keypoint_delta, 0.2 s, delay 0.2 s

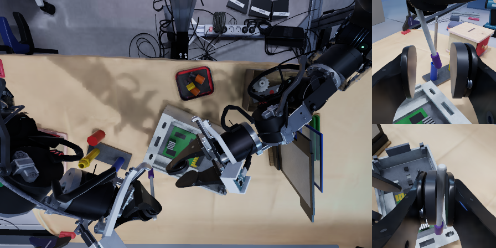R -64 263 -251, 64 43 -64, -70 -1 -71, 7. L -22 297 -205, -86 -13 -49, -48 -8 87, 29. Camera 553, -2 95 -32, 100 2 0

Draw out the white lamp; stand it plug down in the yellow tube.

R424548517432460428433460451 L507500497495504510497497501
